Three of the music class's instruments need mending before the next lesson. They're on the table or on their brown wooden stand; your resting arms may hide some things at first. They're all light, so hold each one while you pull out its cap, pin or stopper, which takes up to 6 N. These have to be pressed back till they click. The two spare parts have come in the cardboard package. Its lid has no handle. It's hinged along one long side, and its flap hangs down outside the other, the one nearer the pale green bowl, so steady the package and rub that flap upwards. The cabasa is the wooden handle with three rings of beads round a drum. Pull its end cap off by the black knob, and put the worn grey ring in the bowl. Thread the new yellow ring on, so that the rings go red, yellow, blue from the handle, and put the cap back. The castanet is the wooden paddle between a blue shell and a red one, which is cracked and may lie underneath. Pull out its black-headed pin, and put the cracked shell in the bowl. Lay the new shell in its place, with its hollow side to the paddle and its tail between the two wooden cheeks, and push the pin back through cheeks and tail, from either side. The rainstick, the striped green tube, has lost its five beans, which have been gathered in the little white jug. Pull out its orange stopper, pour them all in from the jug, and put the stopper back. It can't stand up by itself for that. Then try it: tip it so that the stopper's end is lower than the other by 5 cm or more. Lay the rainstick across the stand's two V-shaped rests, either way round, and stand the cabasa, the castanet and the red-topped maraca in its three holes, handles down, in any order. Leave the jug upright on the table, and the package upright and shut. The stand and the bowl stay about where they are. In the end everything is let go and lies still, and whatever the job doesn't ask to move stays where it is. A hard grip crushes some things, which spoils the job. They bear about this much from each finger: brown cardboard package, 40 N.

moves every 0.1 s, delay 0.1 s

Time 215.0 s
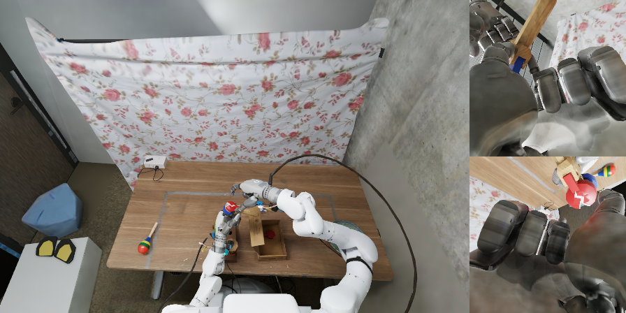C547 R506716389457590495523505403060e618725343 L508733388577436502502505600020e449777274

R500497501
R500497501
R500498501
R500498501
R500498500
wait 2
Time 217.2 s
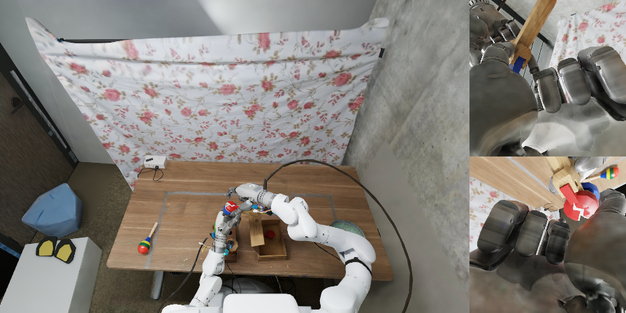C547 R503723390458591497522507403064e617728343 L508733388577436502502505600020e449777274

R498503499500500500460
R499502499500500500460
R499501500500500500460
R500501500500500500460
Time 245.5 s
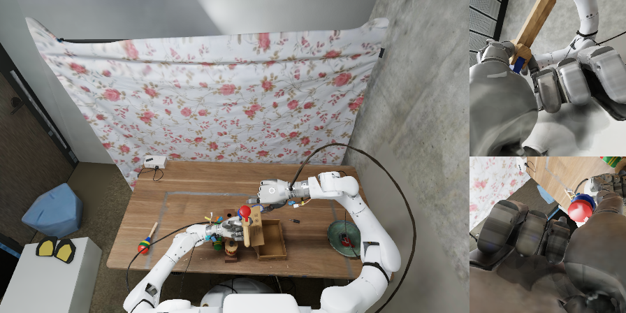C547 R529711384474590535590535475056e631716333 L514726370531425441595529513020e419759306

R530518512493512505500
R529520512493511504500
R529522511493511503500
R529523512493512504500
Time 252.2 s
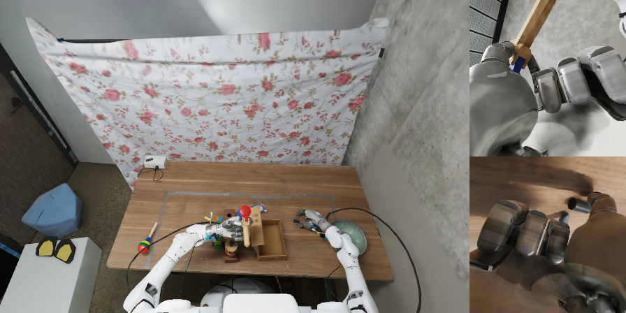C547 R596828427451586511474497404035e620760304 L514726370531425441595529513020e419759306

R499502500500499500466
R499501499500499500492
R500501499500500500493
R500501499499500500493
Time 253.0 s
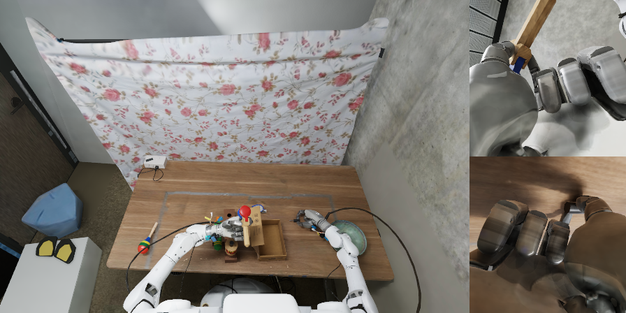C547 R596828427450586510474497403010e620760304 L514726370531425441595529513020e419759306

hold
R500488500 L500501502503496497490
R500474500 L500501504506491495490
R498463497502499500493 L501501505507489494490
R495462492503497500493 L501502505507488494490
R491465487502496500493 L500501505506490494490
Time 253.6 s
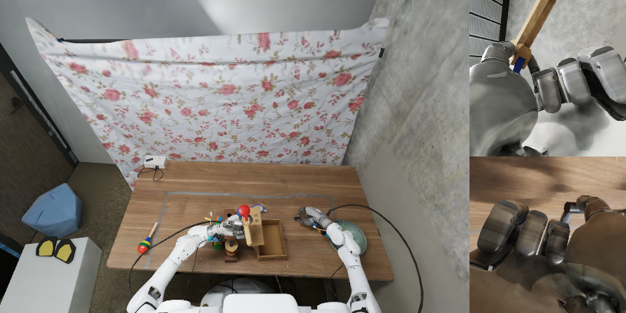C547 R595818426450586509475496403010e622759300 L514726371533429438594521527020e422762304

R490466485502496500493 L500502504505491495490
R490466485502495500493 L500502504505492495490
R495479490501497500493 L500502503503495497490
R494479491501497500493 L500501503503495497490
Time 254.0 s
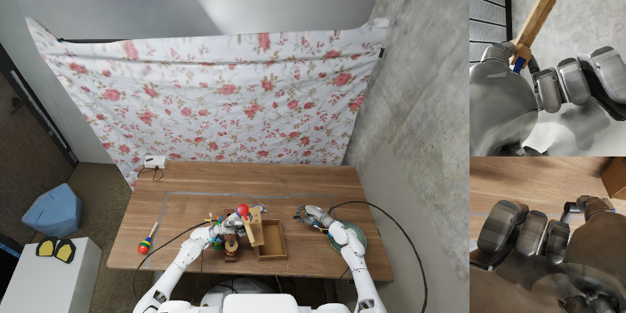C547 R591806421449586508481498402010e626757294 L514726373536431437591512539020e427766302

R490474488501496501493 L500501503504494497490
R488465487503496500493 L500501503505493496490
R494478492 L500502503503495497490
R492479490501497500493 L499501502
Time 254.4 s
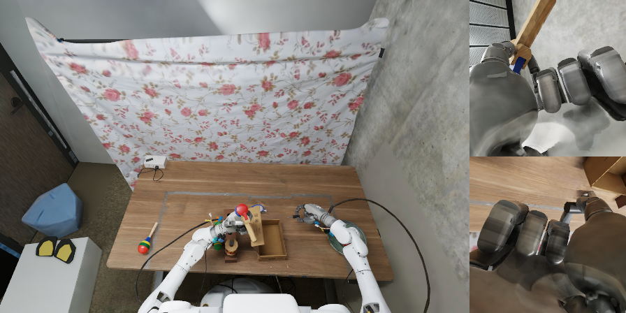C547 R587796417448585507485500401010e629755290 L515726373538434436589506546020e430768301

R489475487501496501493
R486466487502495501493
R492478492501497500493
R491479492502497500493
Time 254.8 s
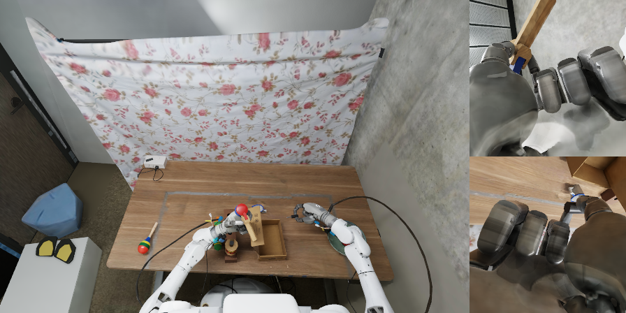C547 R583787412447585505491500400010e631753287 L515727374538434436588505547020e431769301

R487474489502497500493
R483467486502496500493e508490493
R490479491501497500493e507491496
R490481492501497500493
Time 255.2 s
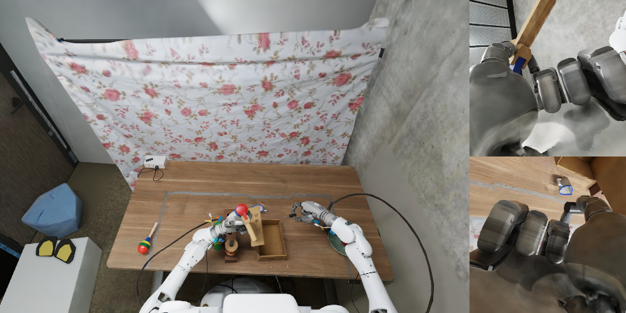C547 R578777408447584504495502400010e632751285 L514727374538434436588505547020e431769301

R486476489501497501493
R481467487502496501493
R488479492502497500493
R487480492502497500493
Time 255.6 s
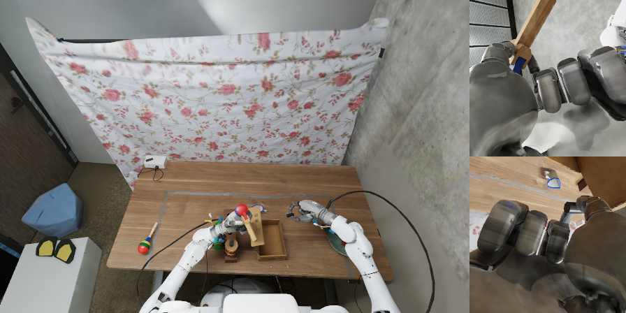C547 R572768404446584502499502400010e634749284 L514727374538433436588505547020e431769301

R483476490501497500493
R479469488502495500493
R487479493502497500493
R487479494502498500493
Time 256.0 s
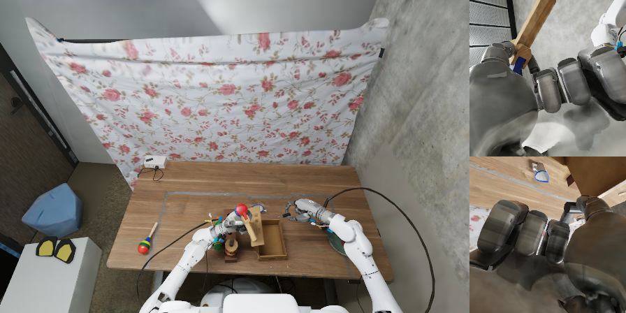C547 R566760400445584500504503400010e635748284 L514727374538433436588505547020e431769301

R482475491502497501493
R476468488503495501493
R486479493502497500493
R486479493502497500493
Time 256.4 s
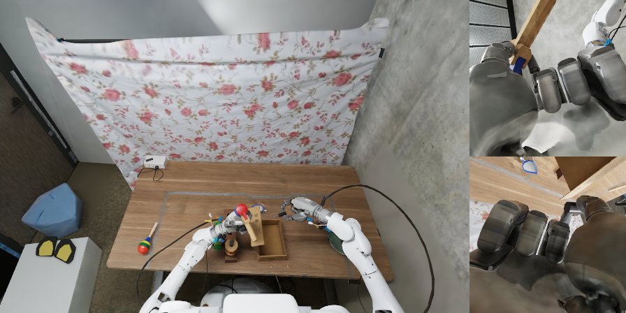C547 R559752396444583499508505400010e635746286 L514727374538433436588505547020e431769301

R481475491501497500493
R476469489502496500493
R485479493502497500493
R484481493502497500493
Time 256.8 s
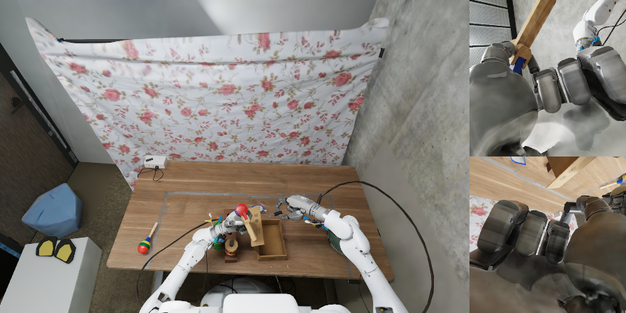C547 R553744392444583498512505401010e636744289 L514727374538433436588505547020e431769301

R480477491502497501493
R474470488503496501493
R484480493502497500493
R483480493502497500493
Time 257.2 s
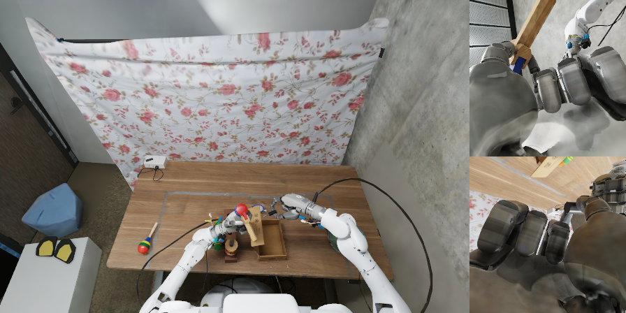C547 R545736389443582497516507402010e637742293 L514727374538433436588505547020e431769301

R480478492501497500493
R478476490502496500493
R484479494503497500493
R486484495
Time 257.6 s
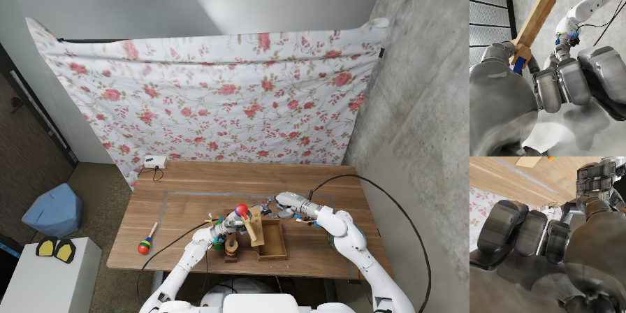C547 R538729385443582494520507402010e638739298 L514727374538433436588505547020e431769301

R486488495
R487491494
R490492495501499500493
R492493497
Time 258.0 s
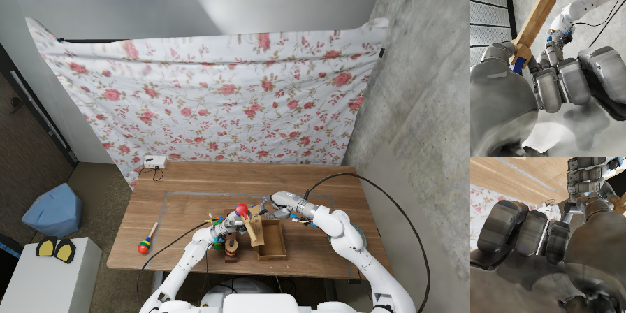C547 R534725383443582495521508403010e638737301 L514727374538433436588505547020e431769301

R493494498
R493494497501499500493
R493494497
R494494498
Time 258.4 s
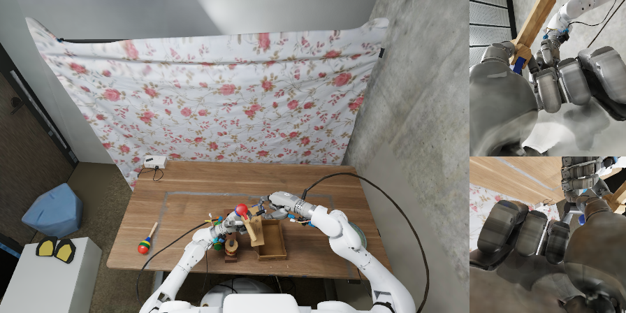C547 R531723382443582494522508403010e638736303 L514727374538433436588505547020e431769301

R496496499
R498497499
R499498500
R499498500
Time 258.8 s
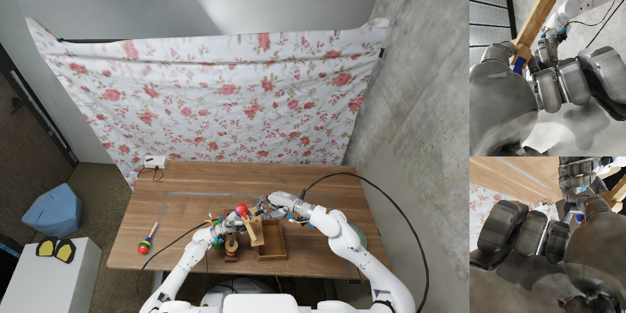C547 R530723381444582494522508403010e638735305 L514727374538433436588505547020e431769301

hold
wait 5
R498499500499500501493
R497499499498500502493
R495499498
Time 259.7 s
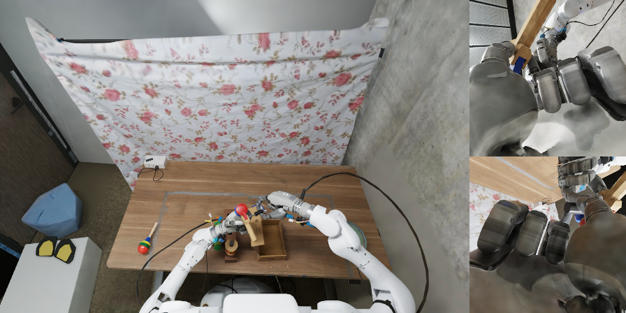C547 R529722381443582494522508403010e638735305 L514727374538433436588505547020e431769301

R494499498
R493499497
R493499497
R495499497
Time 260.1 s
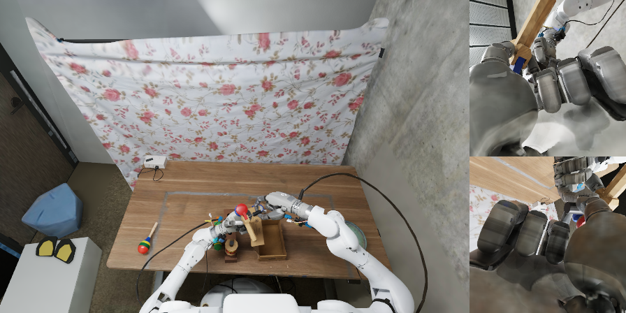C547 R527722380442581493522507403010e638735306 L514727374538433436588505547020e431769301

R498499498
hold
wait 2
R496500498
R492499497
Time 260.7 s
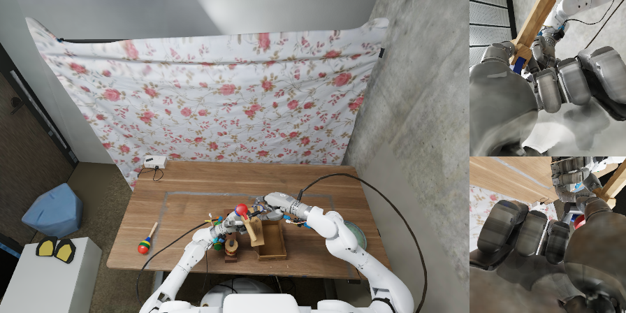C547 R526722380442581493522507403010e638735307 L514727374538433436588505547020e431769301

R494499497
R494499497
R493500497499499500493
R493500496
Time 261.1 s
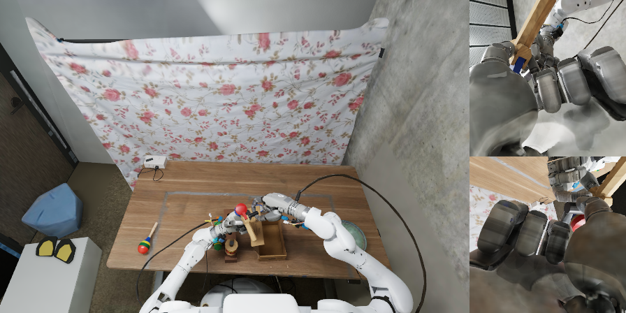C547 R524722379442581493522507403010e637734308 L514727374538433436588505547020e431769301

R493499496
R493499496
R492499496500498500493
R495499497
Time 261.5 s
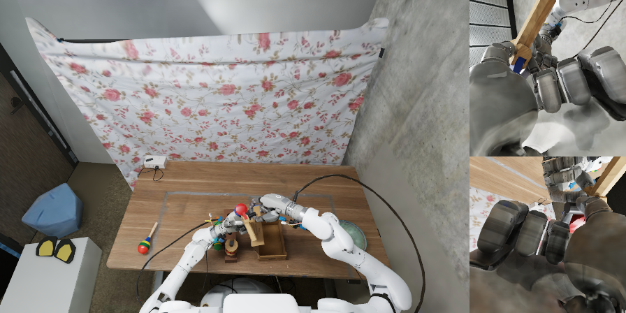C547 R522721378442581492522506403010e637733310 L514726374538433436588505547020e431769301

R496500497 L502501500
R497501496 L502501499
R497501496 L502501499
R497500496 L502501499
R497500496 L502501499
R497500497 L502501500
R497501497 L502501500
R497501496 L502501499
R497500496 L502501499
R498500496 L502501499
R498501496 L502501499
R497501497 L502501499
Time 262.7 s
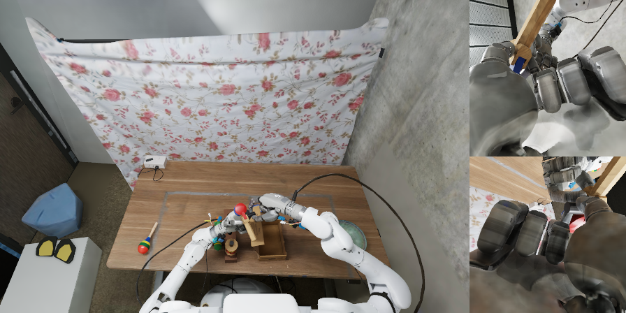C547 R521721378442581492522507403010e637733311 L514726374538433436588504548020e431769301

R497501497 L502501500
R497501497 L502501500
R498501497499499500518 L502501500
R498500496499499500518 L503501499
R497500496500499500513 L503501499
R500500501
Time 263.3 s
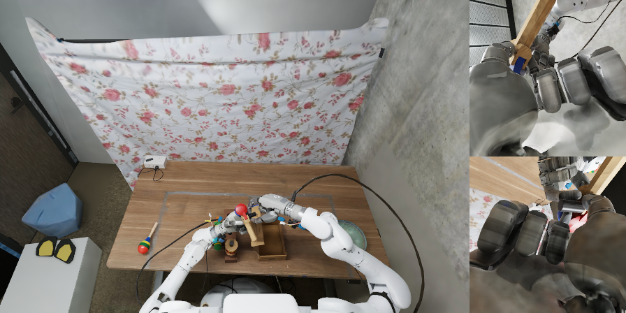C547 R521721377443581491524506403022e637733312 L514727374539434436588506548020e431769301

hold
hold
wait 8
R507490501
R514480502
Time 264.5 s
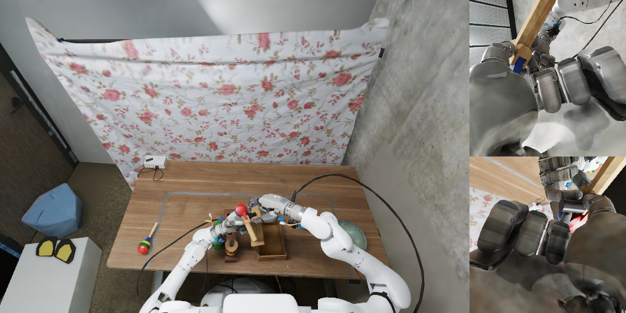C547 R521721377443581491524506403023e637733311 L515727374538433436588505547020e431769301

R520475503 L495507510503495506490
R523477503 L490514520505489511490
R530487502 L486516525506487513490
R536495502 L487515522506488511490
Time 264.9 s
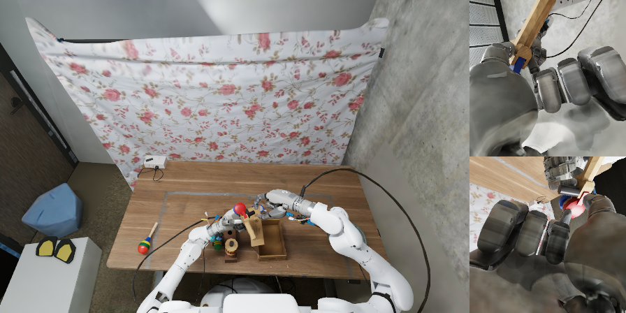C547 R529714377443581491524506403023e638732310 L513730378549440437583511555020e429767301

R533499502 L489512518505490509490
R533500501 L490512518505491509490
R536500500 L490513518505490510490
R536500501 L490512518505490509490
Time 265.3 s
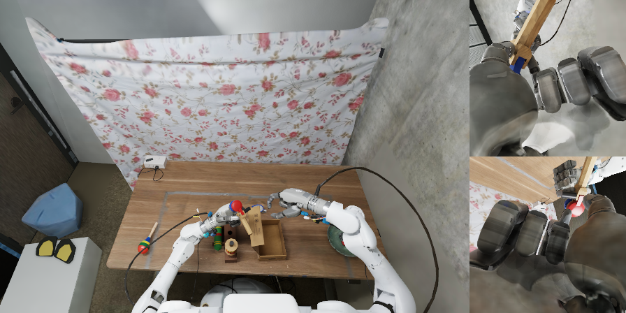C547 R542713378443582491524506403023e638736302 L510735385565452441573517566020e425765302

R536500501 L489513517505491509490
R537500500 L490515518505490509490
R535499501e503500484 L490514518505490509490
R521499501e506494487 L489517520505489510490
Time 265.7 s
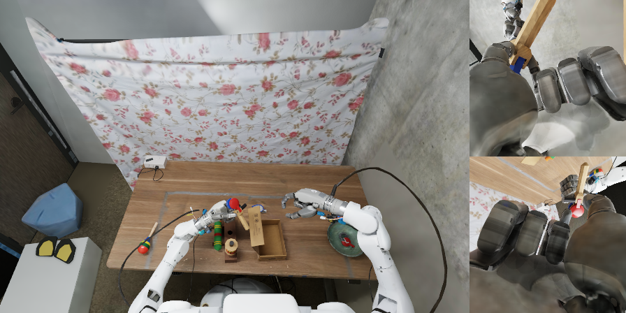C547 R556713378443581491524506403023e638740297 L507741391578465447561521576020e422763302

R508501501 L488522524506487513490
L487525526507486514490
L487525525507487513490
Re505492495 L489526525507487513490
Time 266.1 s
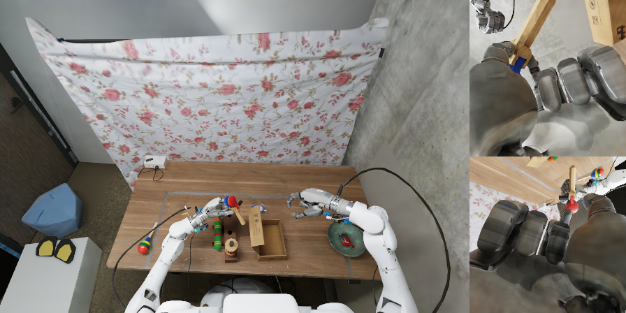C547 R559713378442581491523506403023e639739294 L503750400590484459543523587020e420762302

Re505490494 L489527525507486513490
L492515516504491508490
L493517514504492508490
L493524519506489511490
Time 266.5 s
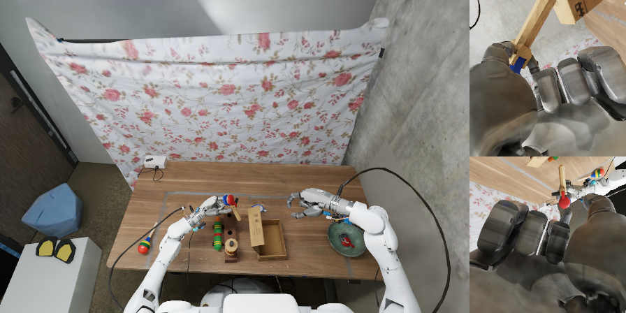C547 R559713378443581491523506403023e640737293 L500759408596501473526521594020e420761301

L493519515504492508490
Re504492495 L494520514504492507490
Re504492495 L495526518505490510490
L496521514504492508490
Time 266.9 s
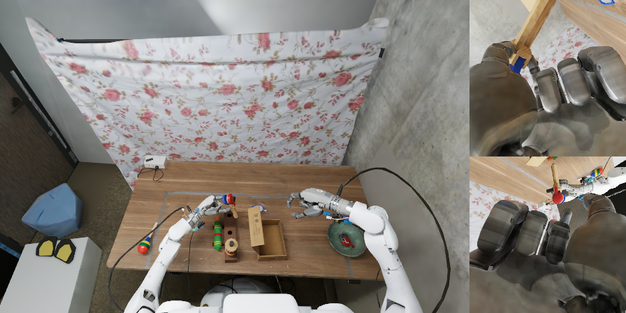C547 R559713378442581491524506403023e640736292 L498767415598516487511516598020e420762301

L496521514504492508490
L495526518505490510490
L496523514504492507490
L497522514504492507490
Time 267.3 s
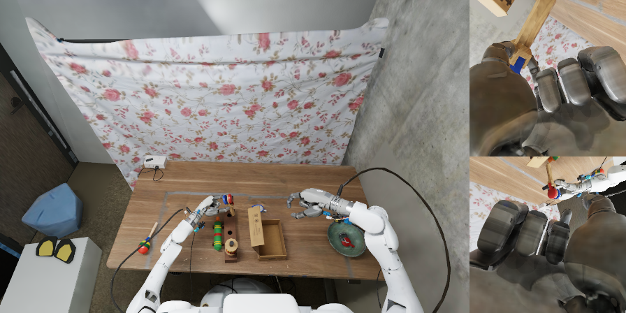C547 R559713378443581491523506403023e641735291 L496777421596528500497511599020e421763301

L497522516505491508490
L497522515504492508490
Re503494497 L498513508502496504490
Re503494497 L498511506501497503490
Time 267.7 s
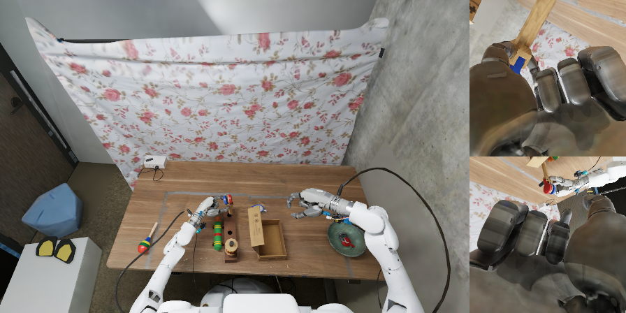C547 R559713378442581491524506403023e641735291 L495785426592538512486504599020e424764302

L498512506501497503490
L499513505501497503490
L499512504501498502490
L499509503501498501490
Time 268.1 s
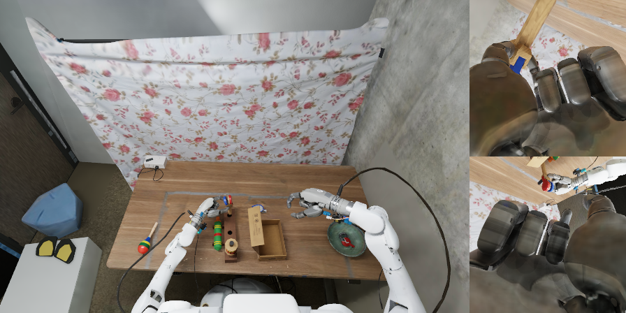C547 R559713378443581491523506403023e641734290 L495789428590541516482502598020e425765302

L499507504501498501490
L499507503501498502490
L499507503
L499507503501499501490
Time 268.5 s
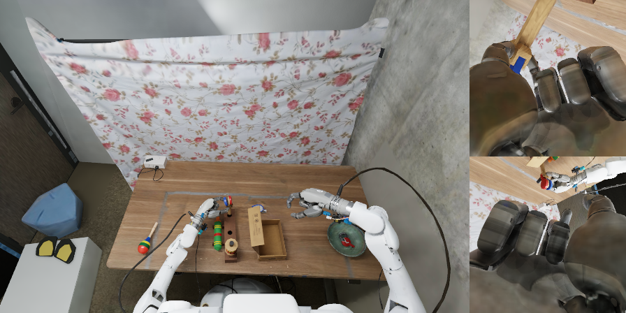C547 R559713378443581491523506403023e641734290 L495792429589543518479501598020e427766303

L499505502
hold
hold
hold
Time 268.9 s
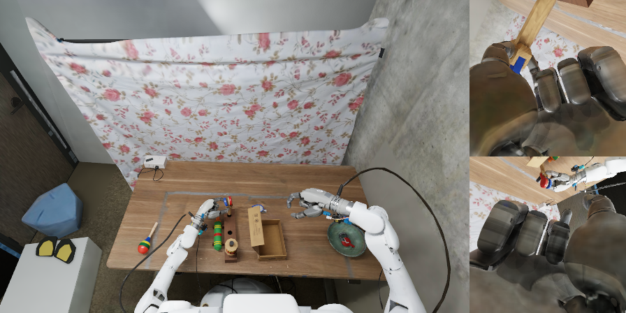C547 R559713378443581491523506403023e641734290 L495794430588543519479500598020e427766304

hold
L499505501501500501490
L499510501502500502490
L500512500
L500511500
L500510500
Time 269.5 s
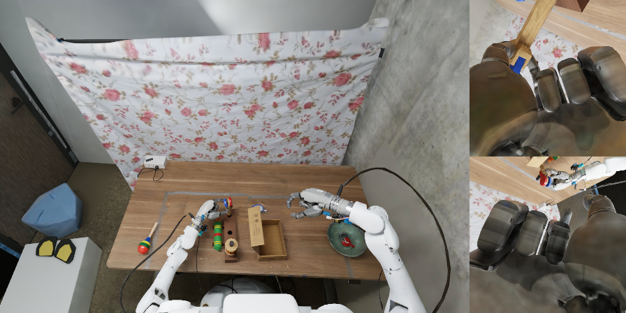C547 R559713378443581491523506403023e641734290 L494797430587544520479498598020e429766305

L500510501
L500511500
L500512500
L499514501
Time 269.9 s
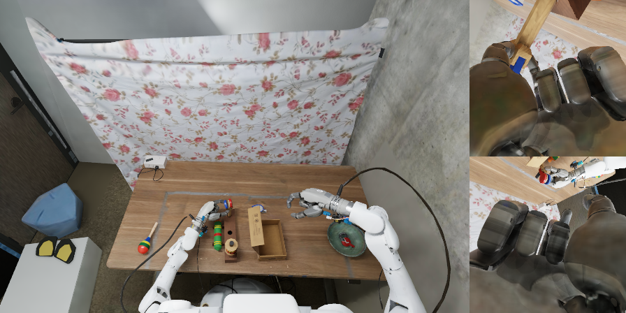C547 R559713378443581491523506403023e641734290 L495800430588543520479497598020e430767307

L498514501
L497516500497499502490
L497520499497499502490
L497522499497499502490
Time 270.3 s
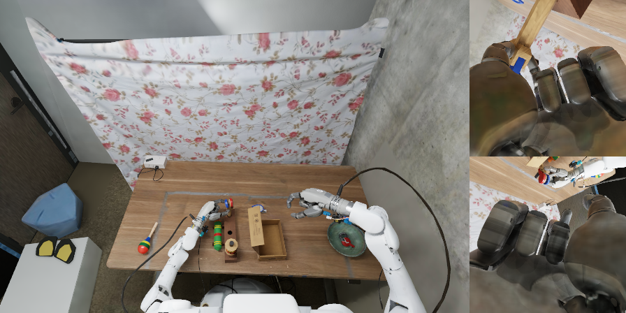C547 R559713378443581491523506403023e641734290 L495800431589542521480495598020e432767308

L496525498497499503490
L496526497496499503490
L495526497495499504490
L495526497495499504490
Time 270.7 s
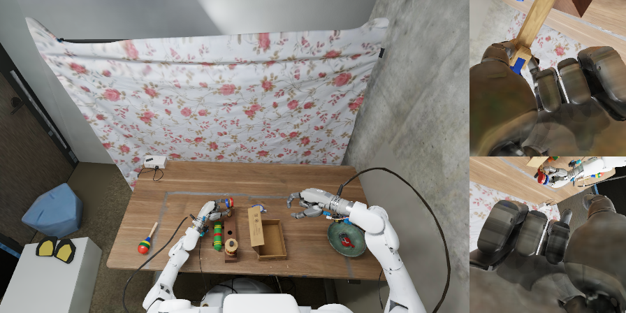C547 R559713378443581491523506403023e641734290 L496800431589540521479494598020e433767310

L495525497495499504490
L495525496495499504490
L495526496495499504490
L495526496495499504490
L495525496495499504490
L495525496495499504490
L495525496495499504490
L495525496495499504490
L495525496495499504490
L495525496495499504490
L496511497
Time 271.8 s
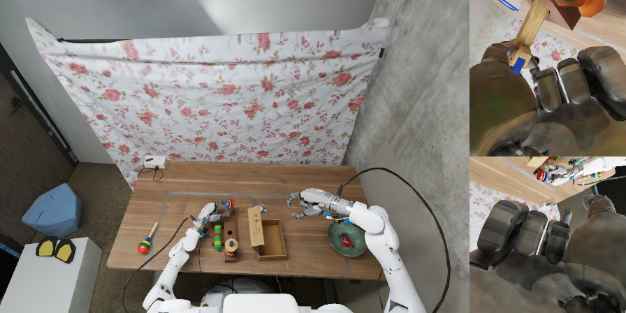C547 R559713378443581491523506403023e641734290 L495805431588544521479497598020e433767309

L499502499
hold
hold
hold
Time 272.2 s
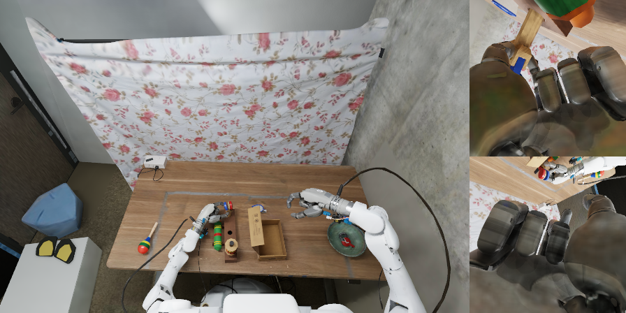C547 R559713378443581491523506403023e641734290 L494807430587544520478498598019e433767309

L500501500500500500524
L500500500500500500524
L500500500500500500517
L501498501
L501497501
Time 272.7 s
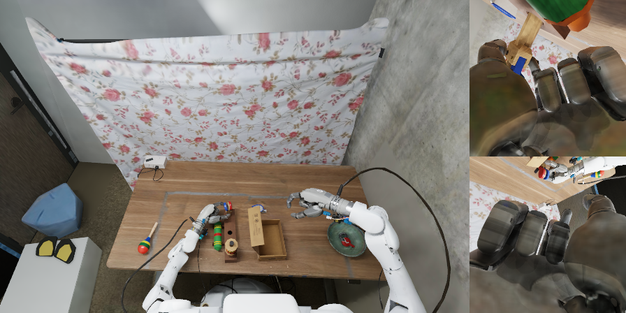C547 R559713378443581491523506403023e641734290 L494807430587545520479498598037e433767309

L501498501
L501498501
hold
hold
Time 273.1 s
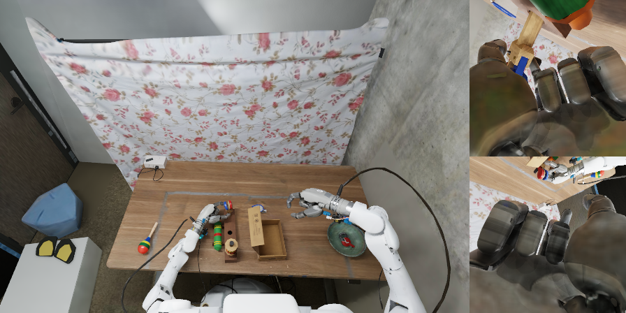C547 R559713378443581491523506403023e641734290 L494807430587545520479498598037e433767309

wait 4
L489495498500500500505
L478489495500500500505
L469487493500501501506
L468488491
L473487483499506505480
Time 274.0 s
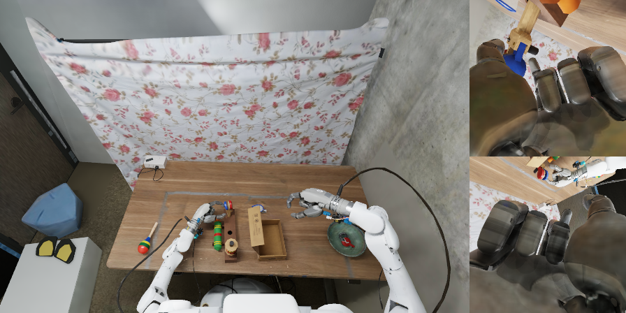C547 R559713378443581491523506403023e641734290 L487803428587545519480498598043e428765306

L477486474498511508479
L484489483499508506491
L503490486500505505487
L523490481499506505485
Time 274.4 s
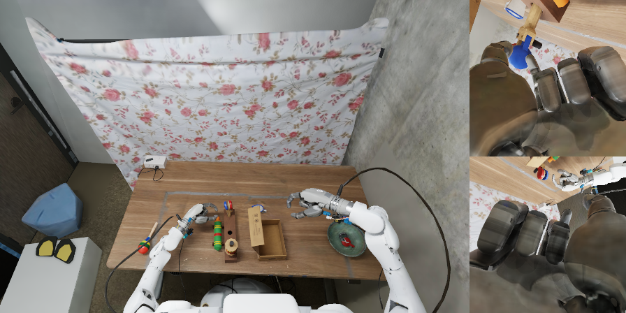C547 R559713378443581491523506403024e641734290 L480798421585552509490499599020e419761302

L527488478499506505494
L528489482500505505493
L531491485500504504492
L533490486500503503500
